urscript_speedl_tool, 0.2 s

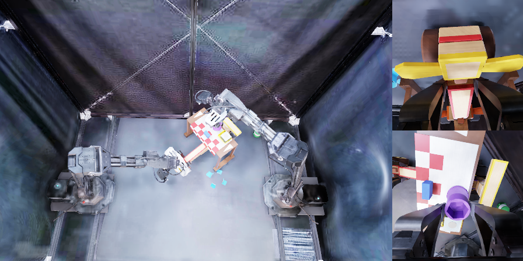R 132 997 503, 0 100 0, 67 0 74, 35. L -8 1186 385, 38 87 32, -63 0 78, 31. Camera 1245, 3 91 42, 100 -3 0

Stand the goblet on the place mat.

speedl(in_tool([-0.003, 0.003, 0.045, 0.00, 0.00, 0.00]), a=5) # right
rq_move(158) # right
speedl(in_tool([0.000, 0.000, 0.000, 0.00, 0.00, 0.00]), a=5) # left
rq_move(180) # left
